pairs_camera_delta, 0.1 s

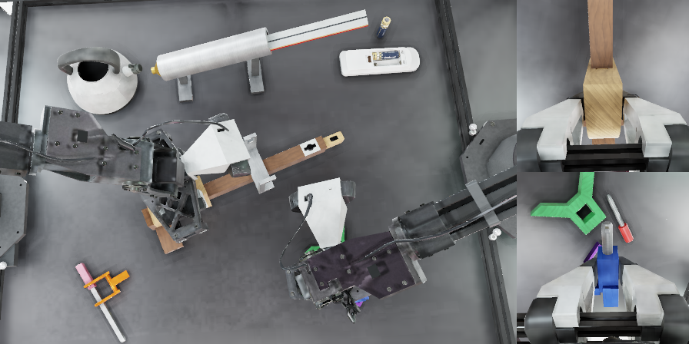R 144 150 690, 36 18 91, 92 -23 -32, 20. L -108 36 708, 11 21 97, 40 89 -24, 30. Camera 782, 0 -26 -97

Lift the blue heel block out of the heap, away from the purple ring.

R: position x=-55 y=+22 z=+20 rotation rx=-6.5 ry=-5.9 rz=+1.7 grip=-20 | L: position x=+0 y=+0 z=+0 rotation rx=+0.1 ry=+0.1 rz=+0.0 grip=-10
